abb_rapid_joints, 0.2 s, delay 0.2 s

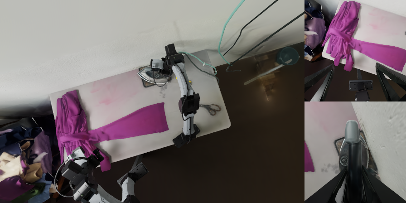R joints -21 130 120 -72 -25 -70, 466 -339 131, 28 34 -90, 77 -63 0, 32. L joints 12 78 98 -85 5 11, 273 275 313, 43 0 -90, 0 -100 0, 98. Camera 228 -102 1236, 9 -7 -99, -59 -80 0
T_ROB_R: MoveAbsJ [-21.3,129.6,120.3,-72.2,-24.7,-70.3], vmax, fine, tool0;
T_ROB_R: g_MoveTo 32.1;
T_ROB_L: MoveAbsJ [12.1,77.8,98.0,-85.0,5.0,11.0], vmax, fine, tool0;
T_ROB_L: g_MoveTo 98.2;

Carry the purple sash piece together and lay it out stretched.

T_ROB_R: MoveAbsJ [-21.2,130.8,118.7,-70.9,-23.9,-69.9], vmax, fine, tool0;
T_ROB_R: g_MoveTo 49.9;
